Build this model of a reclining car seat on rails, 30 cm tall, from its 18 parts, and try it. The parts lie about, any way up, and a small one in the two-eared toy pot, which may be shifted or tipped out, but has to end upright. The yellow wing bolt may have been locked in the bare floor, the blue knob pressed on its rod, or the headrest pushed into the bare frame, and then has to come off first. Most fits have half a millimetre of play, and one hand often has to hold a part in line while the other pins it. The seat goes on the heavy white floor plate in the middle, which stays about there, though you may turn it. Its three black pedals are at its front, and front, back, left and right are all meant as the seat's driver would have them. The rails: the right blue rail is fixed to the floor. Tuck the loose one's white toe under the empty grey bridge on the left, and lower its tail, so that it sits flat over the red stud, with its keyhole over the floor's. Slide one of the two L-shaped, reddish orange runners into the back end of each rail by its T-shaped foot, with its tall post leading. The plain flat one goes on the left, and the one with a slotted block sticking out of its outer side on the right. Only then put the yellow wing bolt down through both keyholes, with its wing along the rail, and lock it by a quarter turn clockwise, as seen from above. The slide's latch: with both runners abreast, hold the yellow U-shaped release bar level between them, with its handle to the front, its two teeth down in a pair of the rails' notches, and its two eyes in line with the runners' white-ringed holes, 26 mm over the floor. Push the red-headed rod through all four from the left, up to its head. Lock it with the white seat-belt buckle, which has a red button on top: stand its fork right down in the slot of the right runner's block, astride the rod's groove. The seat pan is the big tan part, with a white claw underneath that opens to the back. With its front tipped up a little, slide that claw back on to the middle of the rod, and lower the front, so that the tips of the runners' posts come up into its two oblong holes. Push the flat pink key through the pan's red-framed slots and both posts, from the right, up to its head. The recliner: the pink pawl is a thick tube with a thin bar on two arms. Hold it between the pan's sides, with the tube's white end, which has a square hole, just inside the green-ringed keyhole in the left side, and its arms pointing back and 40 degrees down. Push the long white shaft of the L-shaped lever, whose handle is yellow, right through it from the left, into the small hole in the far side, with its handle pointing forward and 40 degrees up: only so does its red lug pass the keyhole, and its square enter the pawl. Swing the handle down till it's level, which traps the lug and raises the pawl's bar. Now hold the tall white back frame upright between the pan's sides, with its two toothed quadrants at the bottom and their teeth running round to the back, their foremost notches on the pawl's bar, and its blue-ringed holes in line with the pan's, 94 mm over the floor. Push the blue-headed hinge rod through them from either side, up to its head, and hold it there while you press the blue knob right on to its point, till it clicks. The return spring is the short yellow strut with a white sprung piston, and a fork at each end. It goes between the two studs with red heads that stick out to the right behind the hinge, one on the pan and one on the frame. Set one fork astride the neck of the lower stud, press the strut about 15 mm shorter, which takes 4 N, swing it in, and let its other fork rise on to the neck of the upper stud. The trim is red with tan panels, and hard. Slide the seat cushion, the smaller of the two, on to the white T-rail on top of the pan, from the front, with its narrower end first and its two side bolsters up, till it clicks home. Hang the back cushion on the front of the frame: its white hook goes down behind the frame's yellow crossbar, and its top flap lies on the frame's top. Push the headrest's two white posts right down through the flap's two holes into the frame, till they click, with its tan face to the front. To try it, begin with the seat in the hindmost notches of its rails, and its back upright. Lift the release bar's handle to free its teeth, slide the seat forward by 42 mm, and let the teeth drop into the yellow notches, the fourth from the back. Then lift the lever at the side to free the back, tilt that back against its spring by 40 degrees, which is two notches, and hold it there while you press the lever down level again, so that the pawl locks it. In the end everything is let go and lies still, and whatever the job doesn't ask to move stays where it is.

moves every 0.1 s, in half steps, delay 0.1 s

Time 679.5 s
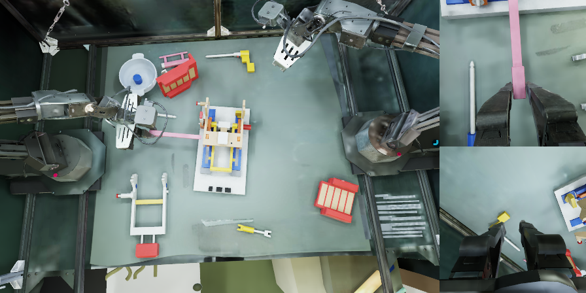C575 R538677361480597512442498418016 L447700317549587495491499400016

L503512490
L500508492
L500506492
L500506494
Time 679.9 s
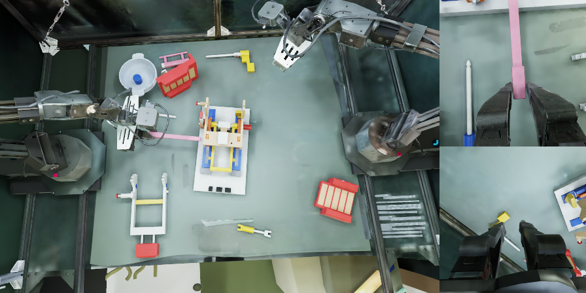C575 R538677361480597512442498418016 L447701316547588494491499400016

L500506494
L500506494
L500506494
L500506494
L500506494
L502506494
L500506494
L500506494
L500506494
L500506494
L500506494
L502504494
L504502496
L506500496500500500490
L508498499
L508498497
L508498499
L506500496
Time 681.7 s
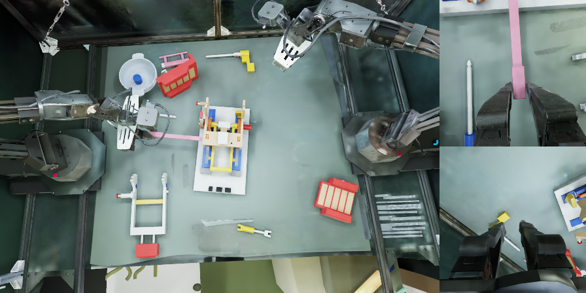C575 R538677361480597512442498418016 L447701316547588495491499400016

L506500496
L504502494
L506500496
L506500496
L506500496
L506500496
L506500496
L504502496
L504502496
L506502494
L504502496
L504502496
L506500496
L508498497498498498490
L508498497
L508498497
L508496497
L508498497
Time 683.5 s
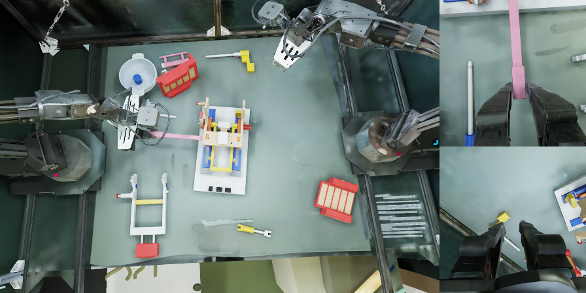C575 R538677361480597512442498418016 L448701316548588495492499400016

L508498497
L506500496
L506498496
L508498497
L506498496
L506498496
L506500496
L508498497
L506500496
L506500496
L506498496
L508498497498502498490
L506498496
L506498496
L506500498
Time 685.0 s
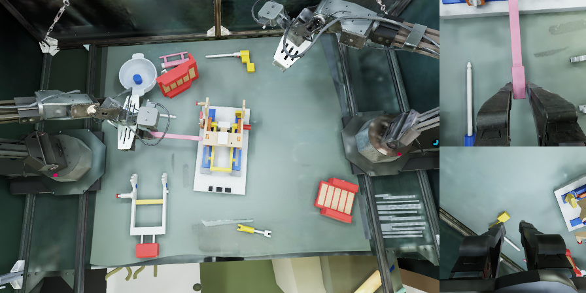C575 R538677361480597512442498418016 L448700316548587494491498400016

L506498498
L506500500
L506500498
L506500498
L504500498
L506500500
L504500500
L506500500
L504500498
L504500498
L504500498
L506500500
L504500498
L504500500
L504502500500498500490
L504500500
L504500500
L506500500
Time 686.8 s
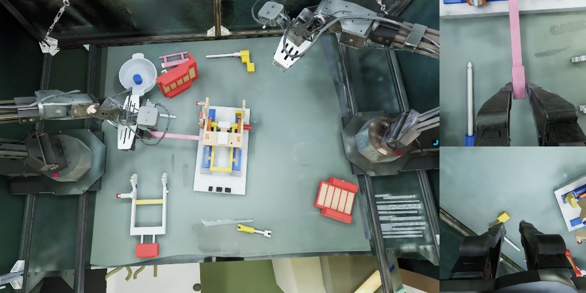C575 R538677361480597512442498418016 L448700316548588495491499400016

L506500500
L504500498
L504500498
L504500498
L504500498
L504500498
L504500498
L504500498
L506500498
L504500498
L510500499
L512502497
L516502495
L518500497
L518500497
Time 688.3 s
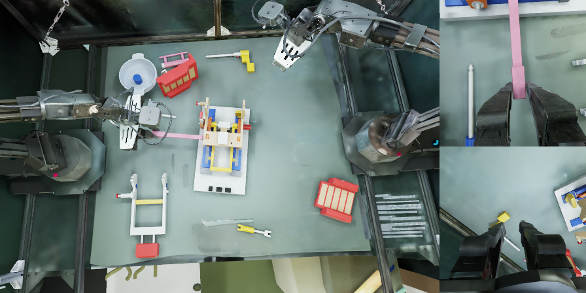C575 R538677361480597512442498418016 L450700316548587495492499400016

L518500495
L518502495
L518502495
L518502497
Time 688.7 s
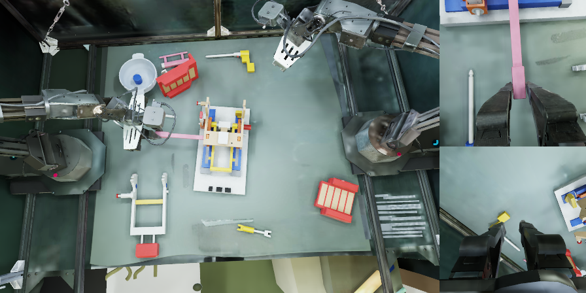C575 R538677361480597512442498418016 L452700316548587495492499400016

L518500497
L512500497
L508500497
L506500498
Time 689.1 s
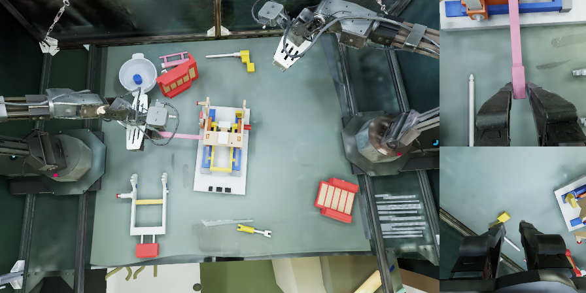C575 R538677361480597512442498418016 L454700316548587495492499400016

L504502496
L506502496
L506502496
L504500496
L504500496
L504500496
L504502498
L504500496
L504500496
L504500498
L512500497
L520500497
L528502496
L532502494
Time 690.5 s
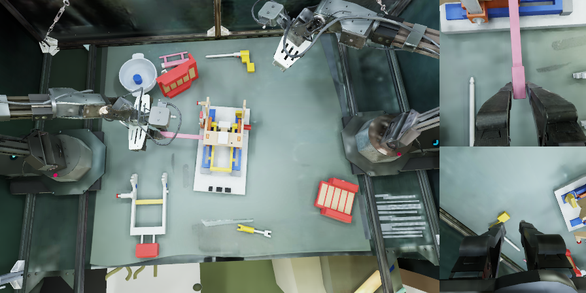C575 R538677361480597512442498418016 L456700316548587495492499400016

L534502494
L534500494
L534500496502502500490
L532500496
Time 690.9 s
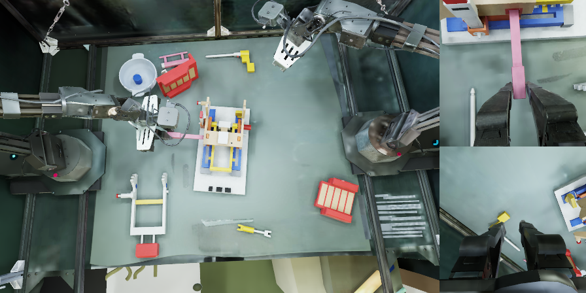C575 R538677361480597512442498418016 L462700316548588495492499400016

L530502494
L532500494
L530500494
L528502494
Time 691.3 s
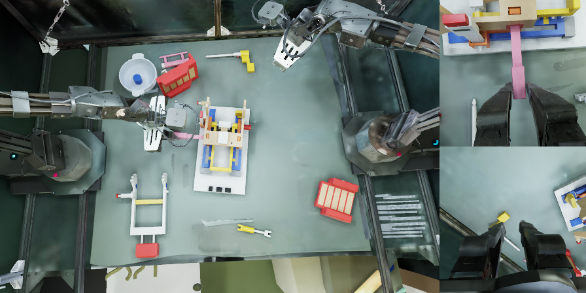C575 R538677361480597512442498418016 L466700315548588496492499400016

L520500495
L518500495
L518500493
L520500493
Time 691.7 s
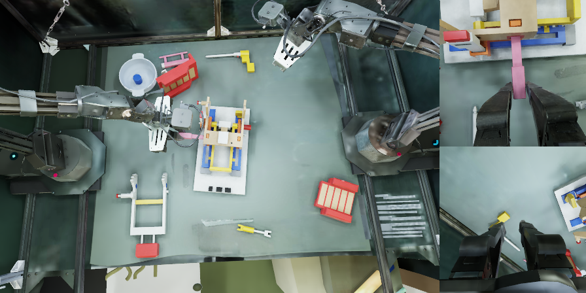C575 R538677361480597512442498418016 L469700315548588496492499400016

L514500495
L516500495
L518500495
L516500495
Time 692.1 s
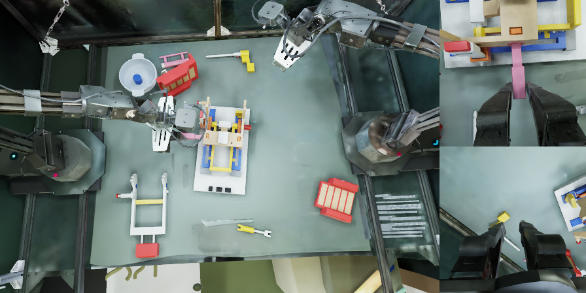C575 R538677361480597512442498418016 L472700315548588496492499400016

L510500495
L506502494
L504500494
L504502494
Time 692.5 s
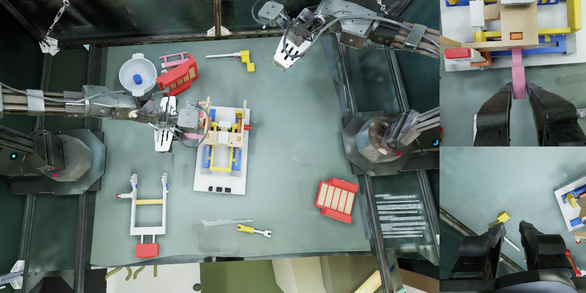C575 R538677361480597512442498418016 L472700315548588496492499400016

L504500494
L504500494
L504500494
L504500496
L502500494
L504500496
L504502494
L504500496
L502500494
L504500496498502498490
L504500496498504498490
L506502498
L508502499
L512500499
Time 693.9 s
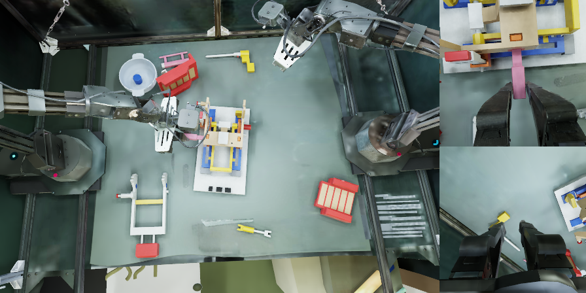C575 R538677361480597512442498418016 L473700314548587494491499400016

L512500499
L512500497
L514500497
L514500495
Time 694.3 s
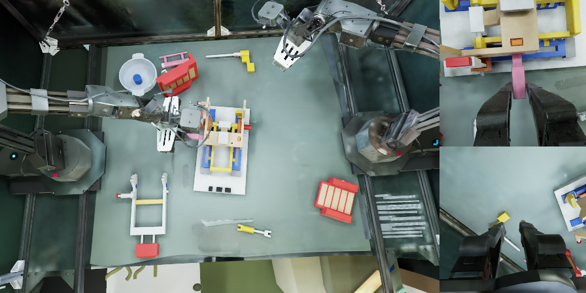C575 R538677361480597512442498418016 L475701315549587494490499400016

L514500495
L514500495
L516500495
L516500495
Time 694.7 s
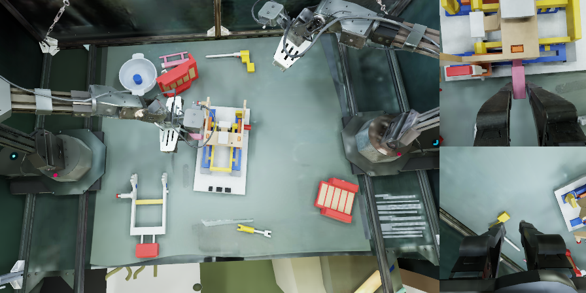C575 R538677361480597512442498418016 L477701315549587494490499400016

L516500495
L510500495
L506502494
L504502494
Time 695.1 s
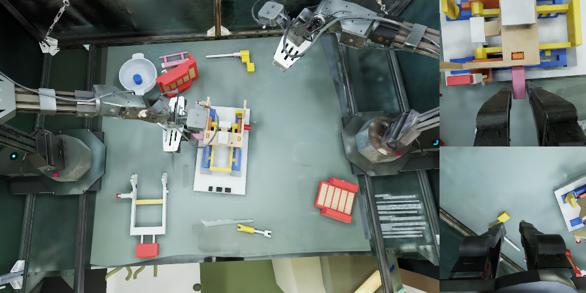C575 R538677361480597512442498418016 L478701315549587494490499400016

L502500494
L502500496
L502500496
L504500494
L504500494
L504500496
L502502494
L504500494
L504500494
L504500496
L504500494
L506500494
L506500496
L506500494
L504502494
L506500496500502498515
L506500494500500498515
L504500496500500498512
L504500494
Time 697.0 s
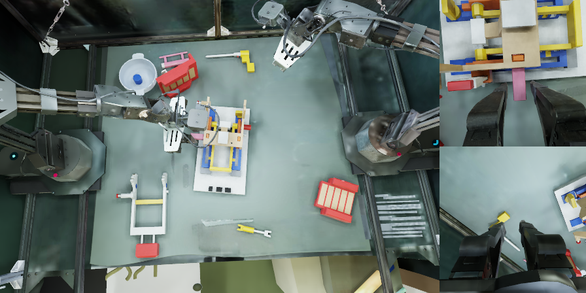C575 R538677361480597512442498418016 L479701315549587495491499400029

L502500494
L502500494
L502500494
L500500496
L498500494
L498500494
L498500494
L498500494
L500500494
L500500494
L498500496
L496502498
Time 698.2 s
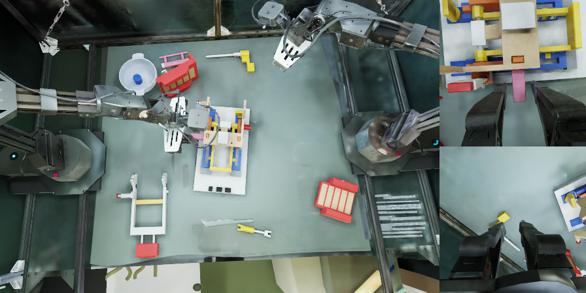C575 R538677361480597512442498418016 L479701314549587494491499400029

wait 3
L496500496
L496502498
hold
hold
L496488500
L490478499
L484454501
L480436505
L489420511494488502500
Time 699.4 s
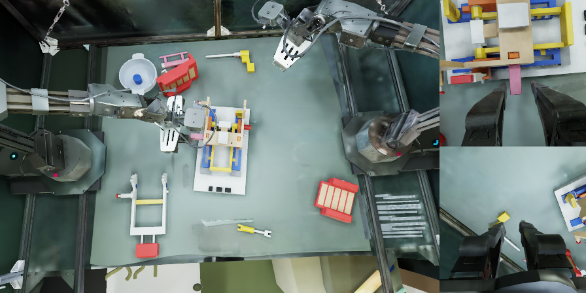C575 R538677361480597512442498418016 L476695313548587494489499401029

L503408520490480501500
L510400531486470503500
L514398535484464505500
L510396539484462505500
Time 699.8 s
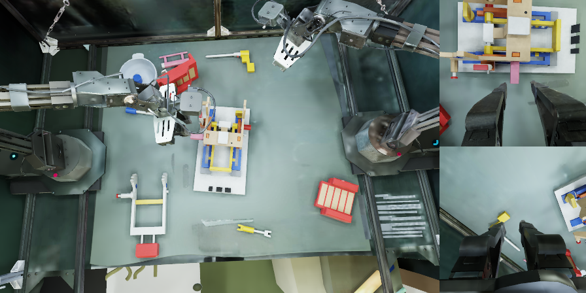C575 R538677361480597512442498418016 L476680316546588493506490401029

L505394540484460505500
L498402540486460505500
L494408540486458505500
L494434540486458505500
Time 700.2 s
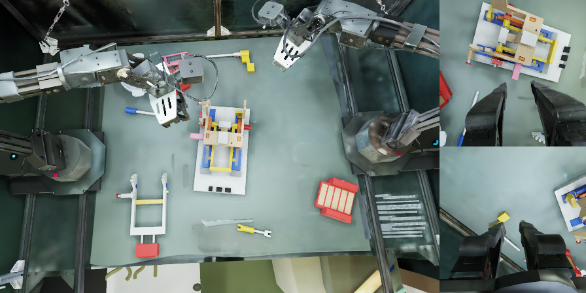C575 R538677361480597512442498418016 L475664321543590495531480407029

L498458540486458505500
L499480540486460505500
L501494540486460505500
L501500540486458505500
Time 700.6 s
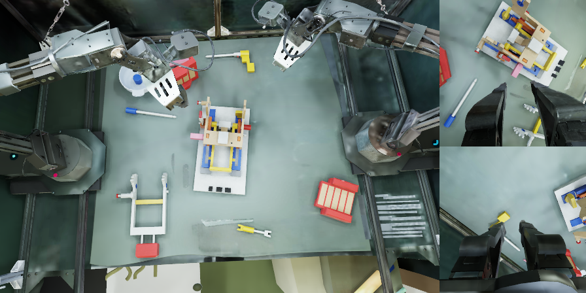C575 R538677361480597512442498418016 L474660327541591497553473420029

L501500540486458505500
L501502542486458507500
L501502542486458507500
L501502542486458505500
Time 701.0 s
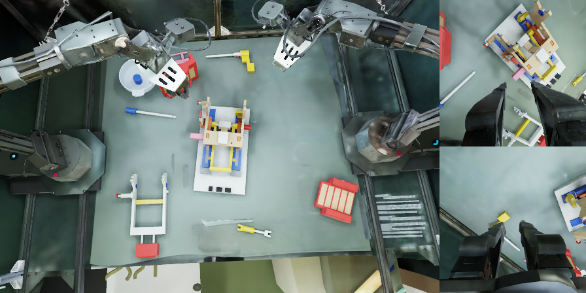C575 R538677361480597512442498418016 L473661332538592498573469439029

L499500542486458505500
L499498544486458505500
L499500542486458505500
L498502540486456505500
